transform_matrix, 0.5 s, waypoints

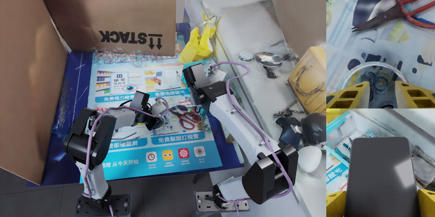R 357 -202 242, 62 -45 -64, -58 -82 2, 76. L 363 5 29, 31 -56 -76, -86 -51 2, 27. Camera -114 12 837, 56 -3 -83, -4 -100 1
right matrix: 0.528 -0.576 0.624 0.357 -0.358 -0.817 -0.452 -0.202 0.770 0.015 -0.638 0.242; gripper: 0.076
left matrix: 0.403 -0.860 0.312 0.363 -0.650 -0.509 -0.564 0.005 0.644 0.025 -0.764 0.029; gripper: 0.027

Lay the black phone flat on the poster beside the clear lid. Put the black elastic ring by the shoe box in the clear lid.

right matrix: 0.567 -0.498 0.656 0.358 -0.312 -0.867 -0.388 -0.164 0.762 0.015 -0.647 0.223; gripper: 0.034
left matrix: 0.491 -0.778 0.391 0.358 -0.595 -0.628 -0.502 0.037 0.636 0.014 -0.772 0.095
